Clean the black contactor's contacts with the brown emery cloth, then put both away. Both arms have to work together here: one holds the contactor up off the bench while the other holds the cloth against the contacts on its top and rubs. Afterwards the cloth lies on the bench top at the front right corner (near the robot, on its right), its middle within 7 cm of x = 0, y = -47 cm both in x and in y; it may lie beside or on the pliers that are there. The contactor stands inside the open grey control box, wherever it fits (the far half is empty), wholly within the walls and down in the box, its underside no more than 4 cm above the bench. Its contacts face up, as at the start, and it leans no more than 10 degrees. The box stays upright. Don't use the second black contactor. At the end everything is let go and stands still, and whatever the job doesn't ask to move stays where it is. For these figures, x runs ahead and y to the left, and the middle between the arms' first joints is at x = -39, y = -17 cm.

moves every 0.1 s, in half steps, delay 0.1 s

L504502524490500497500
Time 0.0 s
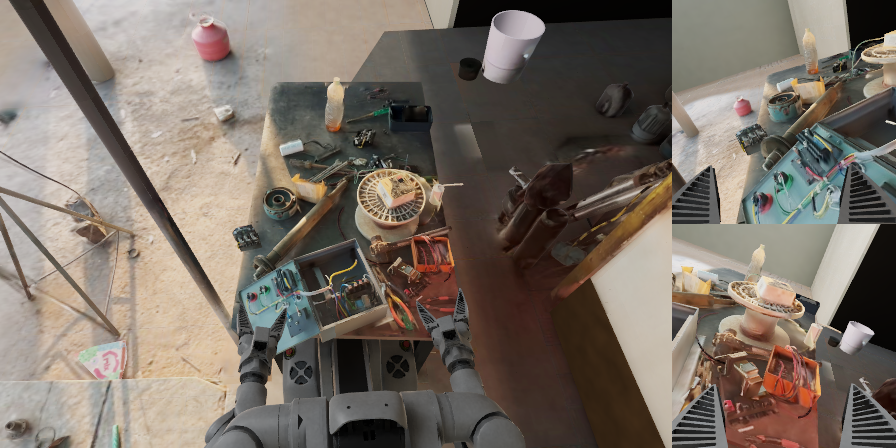C556 R572785379497536593594468515119e554748216 L441783372495537593596527495118e396726230

L508504548482498496500
L512488572480500498500
L510478585480502498500
L507472584483500499500e460570676
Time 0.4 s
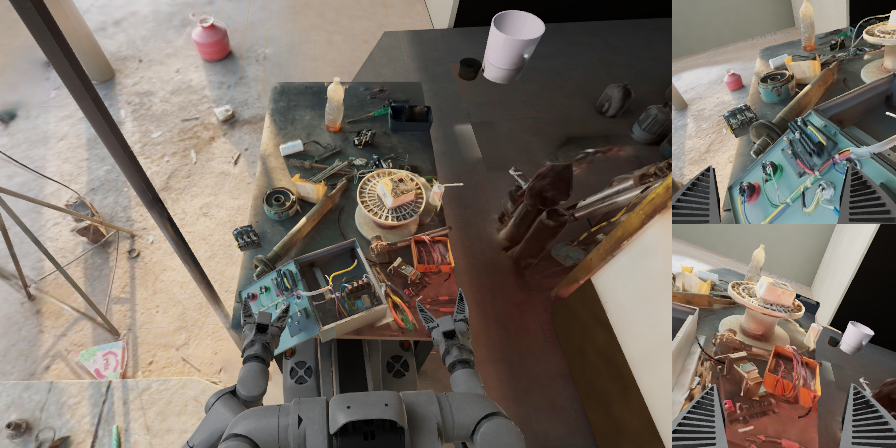C556 R572785379497536593594468515119e554748216 L444788379496553585598519492118e392735244

L504472594479500501500e414398715
L505474602475502500500e416256739
L499484596473498501500e454244714
L495490599468496500500e489312694
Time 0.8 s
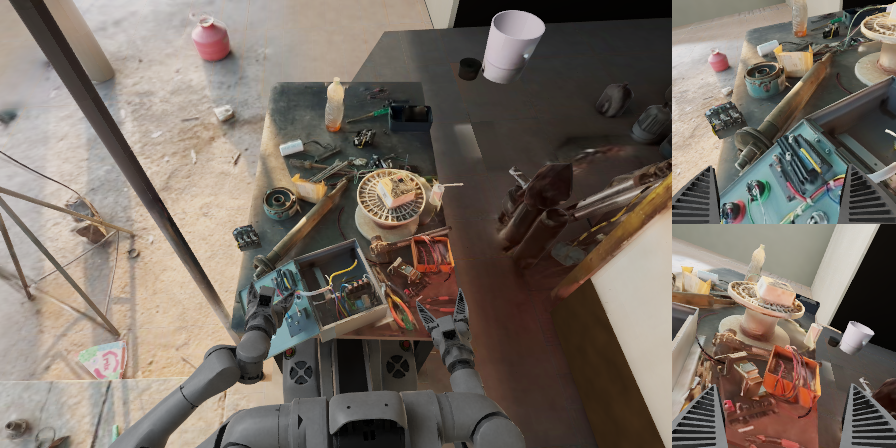C556 R572785379497536593594468515119e554748216 L448788391501564577598513488118e384727270

L492484606469494502500e505388669
L481464612476494498500e507420645
L470450605481488500500e505412621
L471446620475488500500e510406642
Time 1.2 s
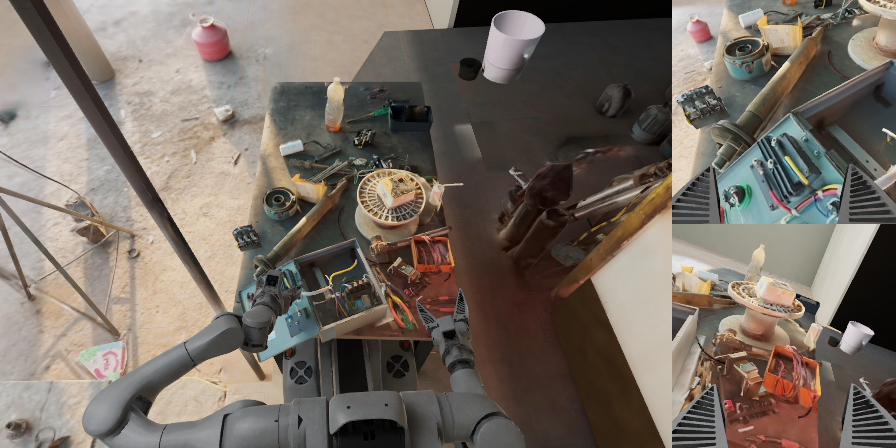C556 R572785379497536593594468515119e554748216 L452794397503573568598510484118e382714291

L473442634468488498500e525374675
L471438622473488501500e527368655
L476434622471490501500e537366659
L478432628467492503500e551362662
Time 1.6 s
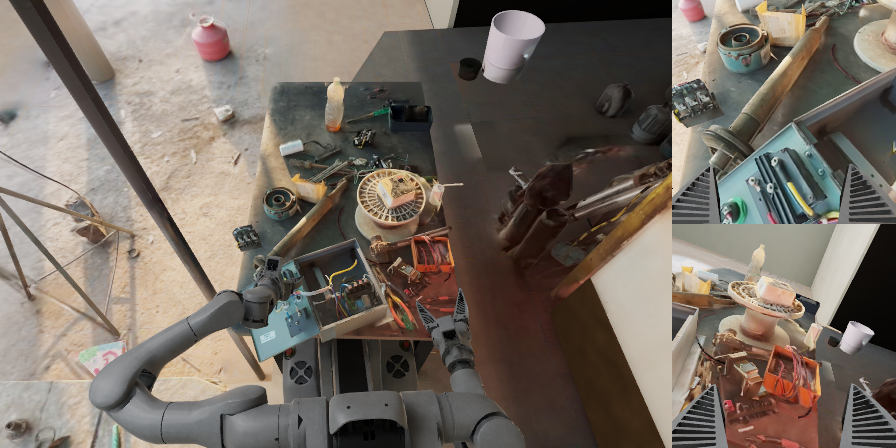C556 R572785379497536593594468515119e554748216 L453796405505579561599504486118e384710304

L477428630467494503500e561362661
L475426627470496506500e569362648
L476426616475496506500e570370626
L477426601481498506500e567384600
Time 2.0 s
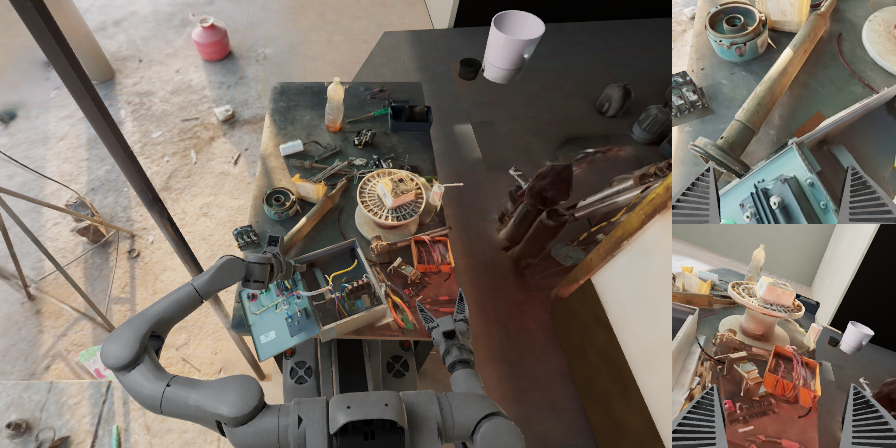C556 R572785379497536593594468515119e554748216 L452797415506589545599500488118e389701320

L483428580496498506500e549412557
L500446555503500503500
L508482525497500499500
L504496513
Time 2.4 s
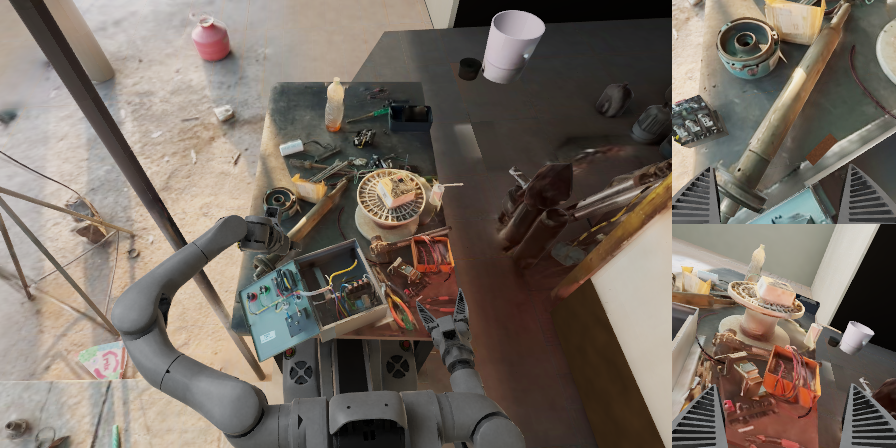C556 R572785379497536593594468515119e554748216 L450788427503591542599502489118e397688330

L505500509495500497500e519474513
L505502509e522468514
L505484520499500498500
L504486518497500499500
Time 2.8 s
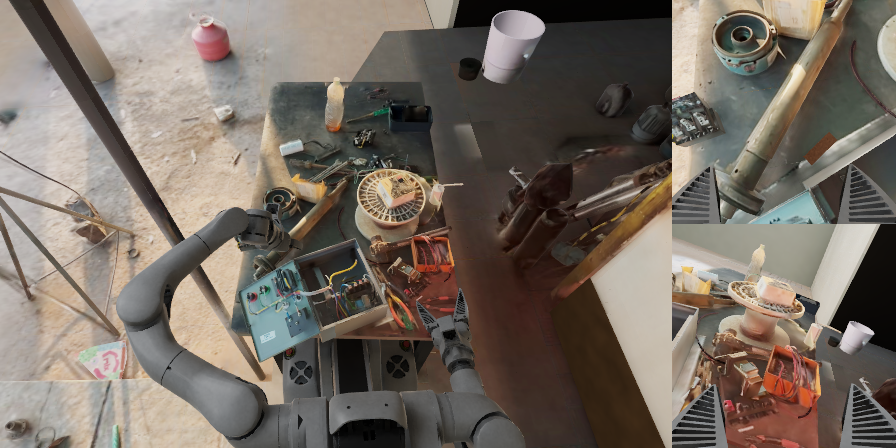C556 R572785379497536593594468515119e554748216 L451788429504592539599500489118e400685333

L503498508
L503500503
Le507486502
Le506486500
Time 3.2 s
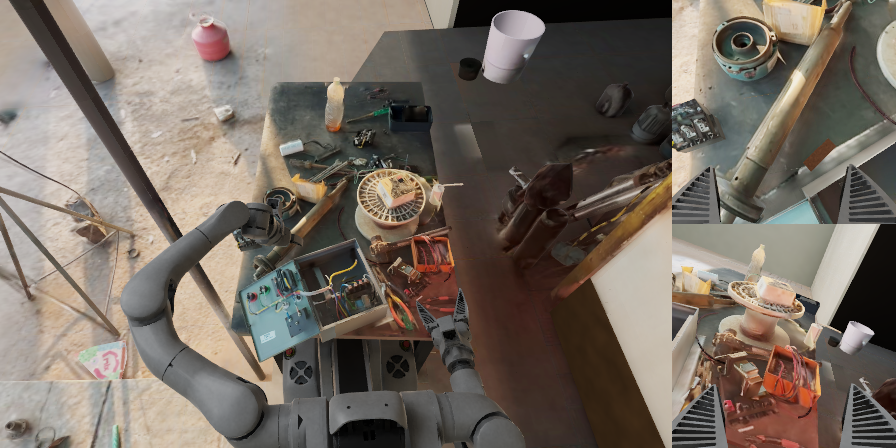C556 R572785379497536593594468515119e554748216 L451789429504593537599500488118e402684335

L504490505
L503494503
hold
hold
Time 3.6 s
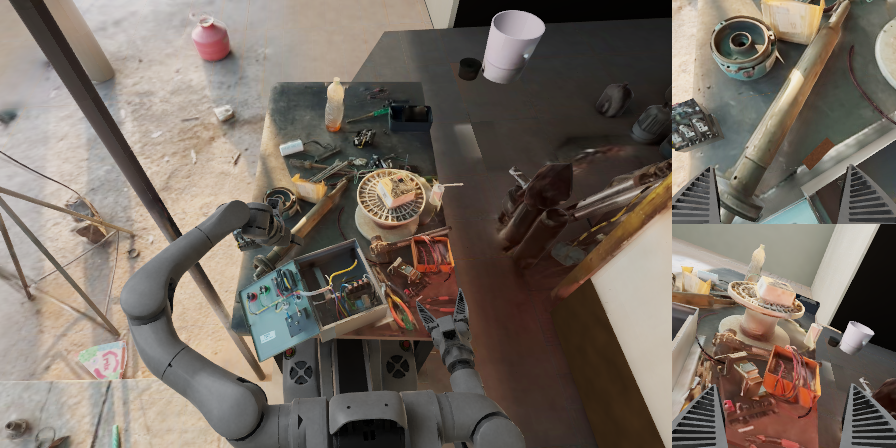C556 R572785379497536593594468515119e554748216 L451788430504593538599500488118e402683335

hold
hold
hold
hold
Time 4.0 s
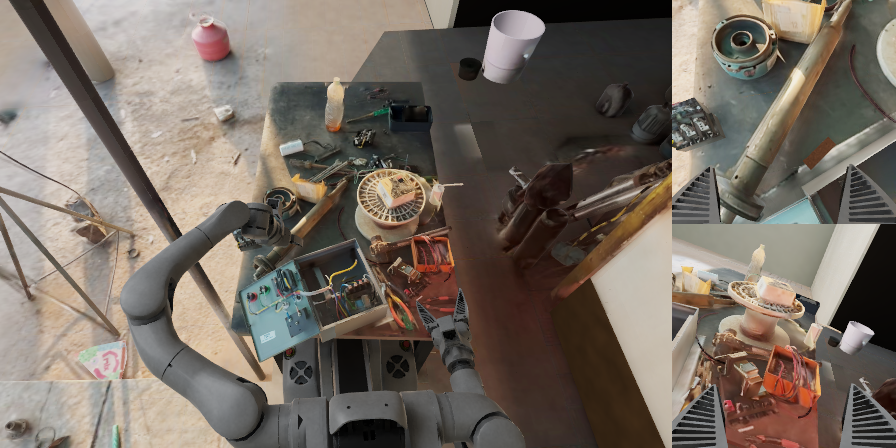C556 R572785379497536593594468515119e554748216 L451788430504593537599500489118e403682335

hold
L513510506498490501460
L523522511497482499460
L532534519498474501477
L536544519496466501500e560494547
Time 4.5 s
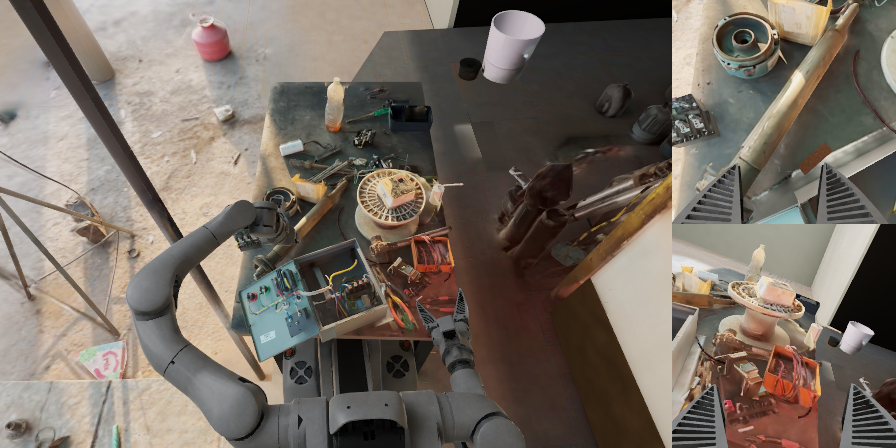C556 R572785379497536593594468515119e554748216 L455791432501593537600499501074e408683340

L544546519494464500500e573492553
L544528531498466501500
L542536526496466501500
L539548516494466500500
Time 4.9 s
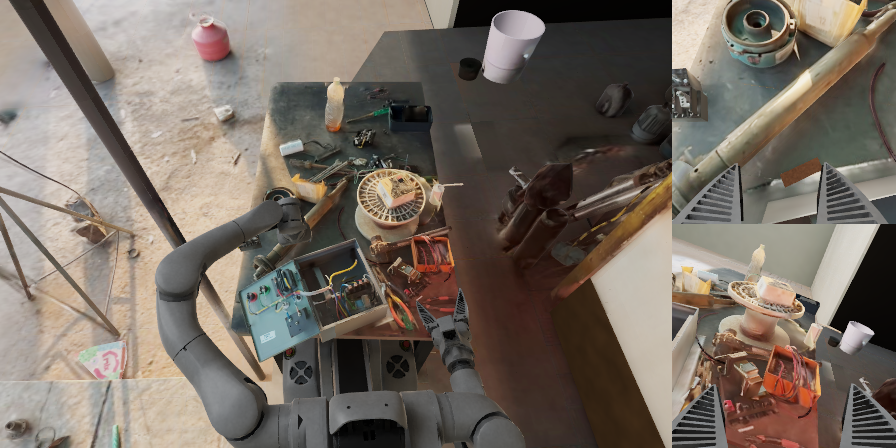C556 R572785379497536593594468515119e554748216 L463800436492594532596499527074e420684348

L532550513494474500500
L525550511494482500500
L513560502489488498500
L507564496486490496500
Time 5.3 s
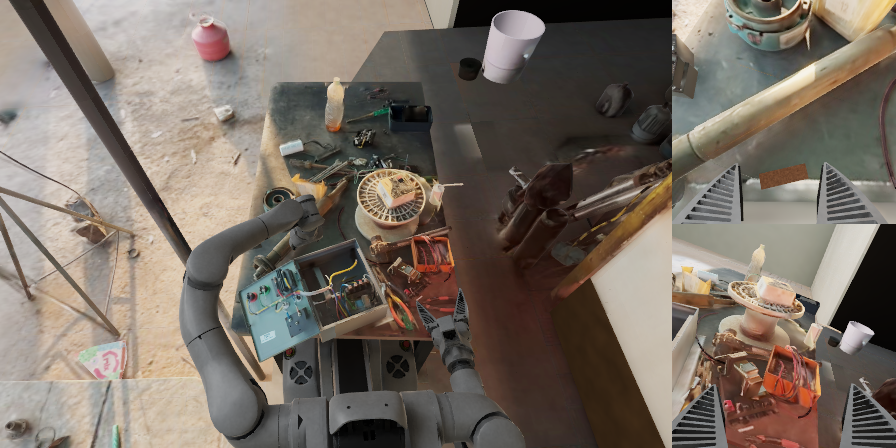C556 R572785379497536593594468515119e554748216 L467809439489596526591499542074e432688355

L506544494490496497500
L508538493492498496500
L506538494492496494500
L506540494492496496500
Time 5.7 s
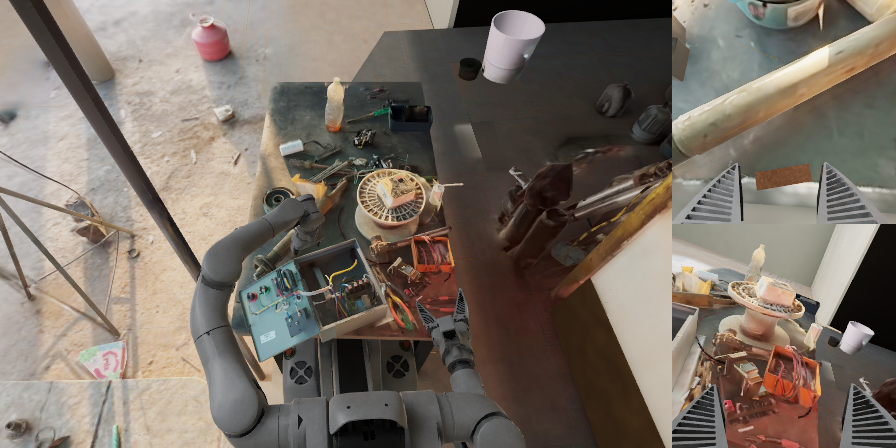C556 R572785379497536593594468515119e554748216 L467818438491598519589499546074e437694357

L506530494493498498500
L508524493493500498500
L506522494e508526504
L504520494495500497500e503522503
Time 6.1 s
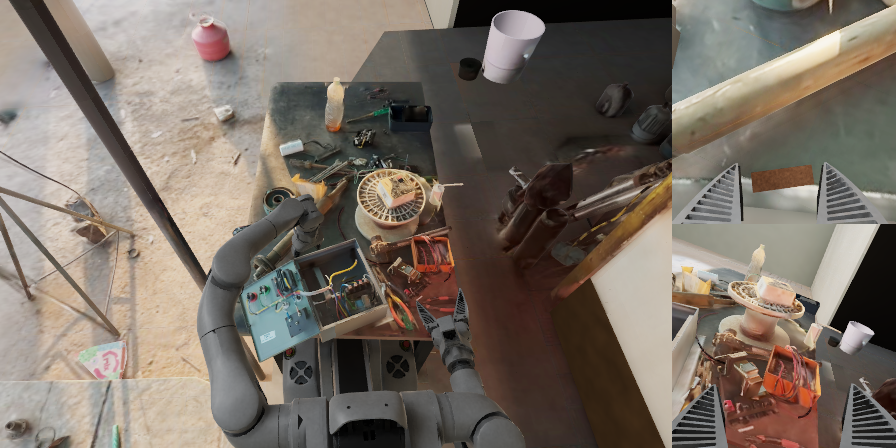C556 R572785379497536593594468515119e554748216 L469822438492598516588499547074e440698358

L497520492
L498516494
L503514495497500499500
L503512497
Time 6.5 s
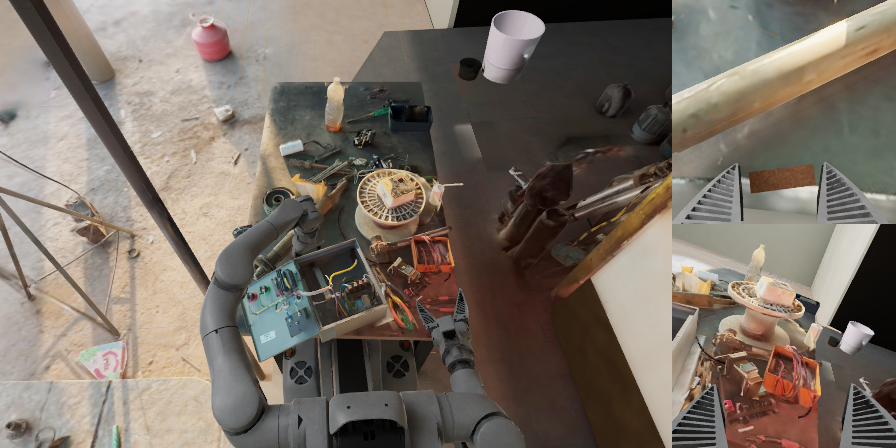C556 R572785379497536593594468515119e554748216 L467825438492599514588500548074e441701359

L505512496497500499500
L507508496
L505504496
L505502496
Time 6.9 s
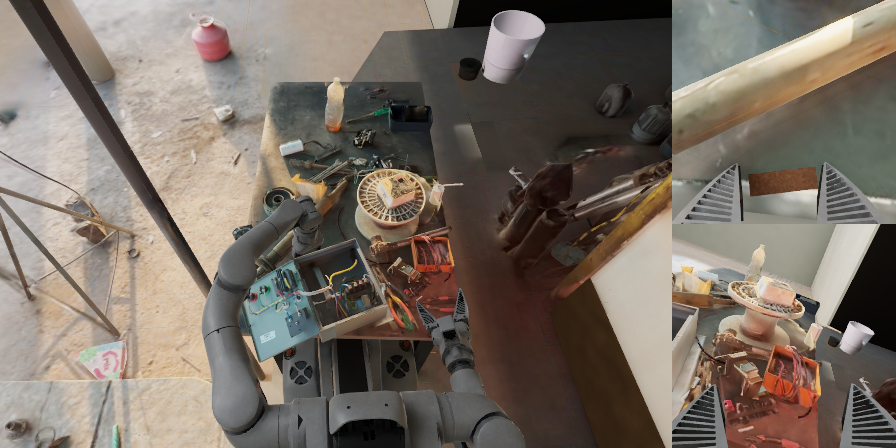C556 R572785379497536593594468515119e554748216 L467826438492599513587500549074e442702359

L505502496
L505502496
L505502496
L503502497
hold
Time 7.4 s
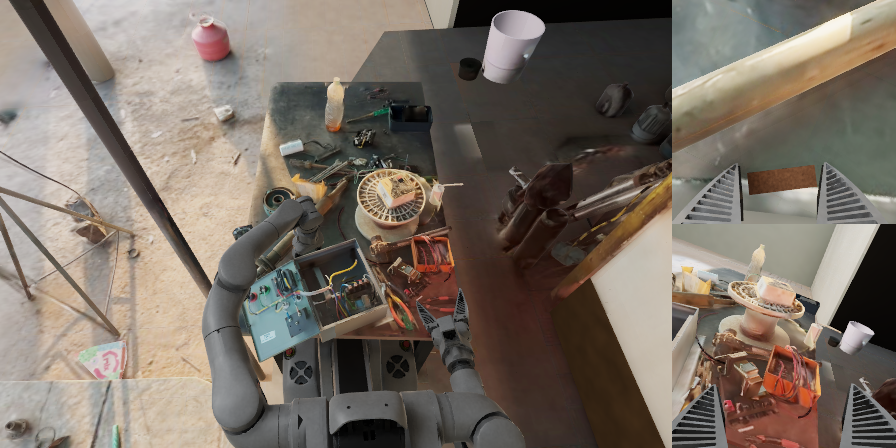C556 R572785379497536593594468515119e554748216 L468827437493599513588500548074e442703359

hold
L501504497
L501508497
L502508499
L500508500
L499506503
L497506503
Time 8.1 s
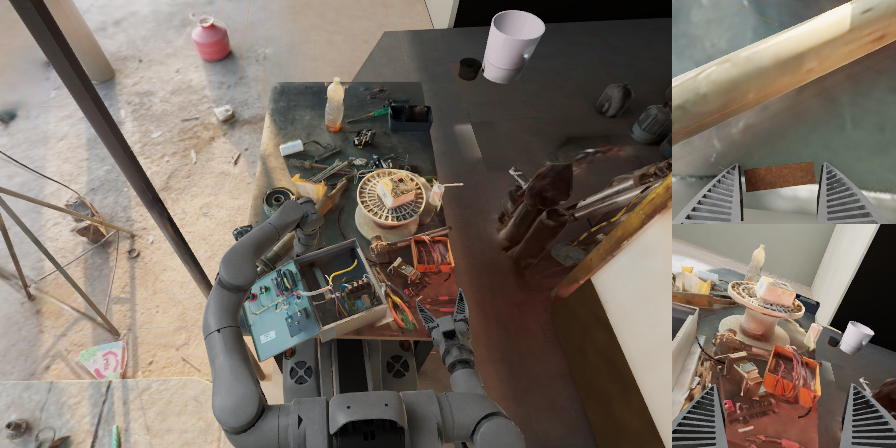C556 R572785379497536593594468515119e554748216 L469828437493599513588500548074e442703359

L496504501
L496504501
L494502502
L494502502
L494502502
L494502502
L494502502
L494502502
L494502502
L494502502
L494502502
L494502502
L494502502
L494502502
L494502502
L494502502
L494502502
L494504502
L494504502
L494502502
L494502502
L494504502
L494504502
L494502502
L494502502
L494504502
L494504502
L494502502
L494502502
L494502502
L494504502
L494504502501498502489
L494502502501498502489
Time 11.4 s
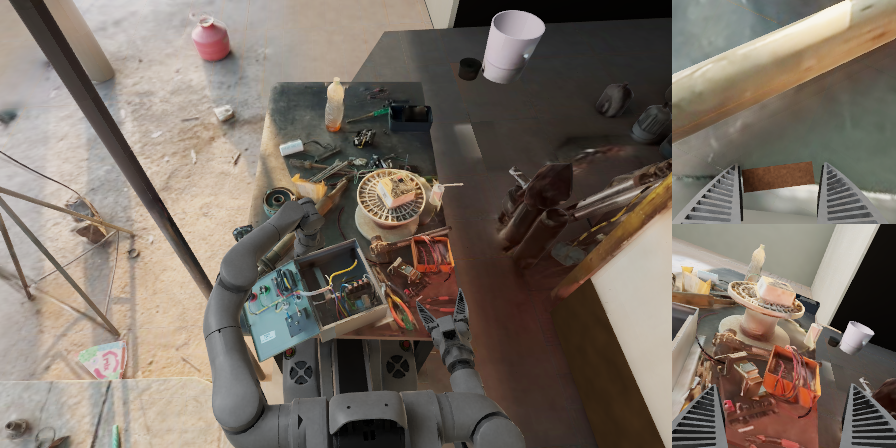C556 R572785379497536593594468515119e554748216 L469829436493599512588500548071e443704359

L496500501500498500494
L500500500500500500500
L500500500
hold
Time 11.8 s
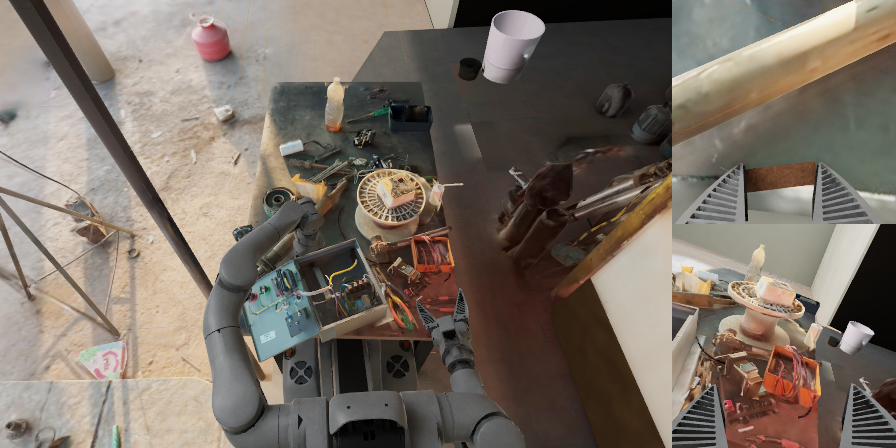C556 R572785379497536593594468515119e554748216 L469828436493599512588500548065e443703359

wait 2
L502484506
L501472508
L512474528508502504500
L521484544515504508500
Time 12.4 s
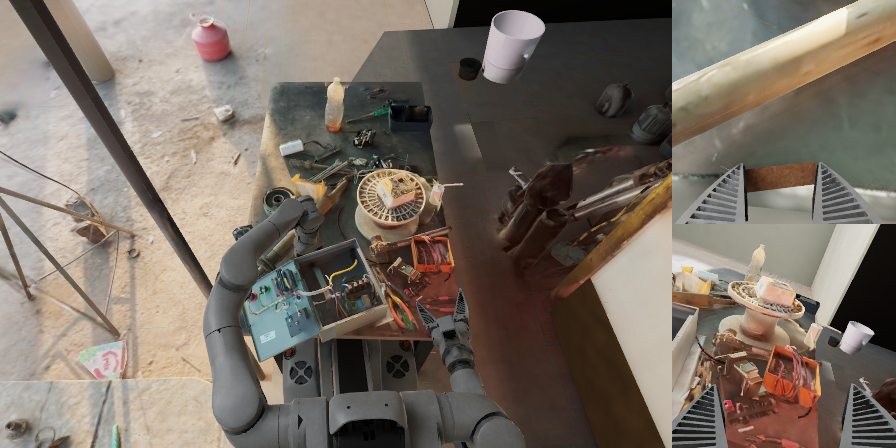C556 R572785379497536593594468515119e554748216 L469825438492599514588500547065e444702359

L534492556520506510500
L539496561522508509500e530516502
L539498559522508509500e530522502
L531506542517506507500
